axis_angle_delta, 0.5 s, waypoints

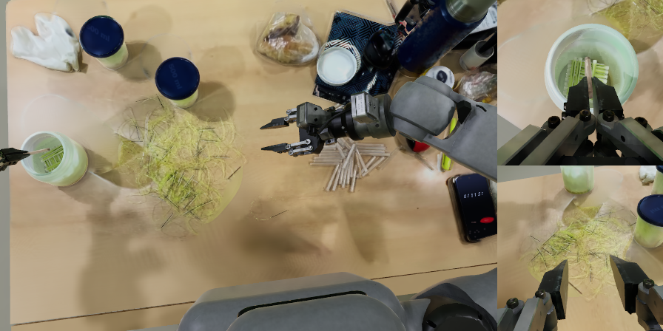R 356 -18 215, 7 83 -56, 100 -9 0, 41. L 396 482 168, 26 -44 -86, -86 -50 0, 5. Camera 166 41 1046, 17 -2 -99, -13 -99 0

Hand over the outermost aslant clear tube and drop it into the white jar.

right position: 0.0 0.0 0.0; gripper: 4.2
left position: 0.3 -0.9 -2.5; rotation: 0.57 0.53 -0.63 2.1; gripper: 0.0
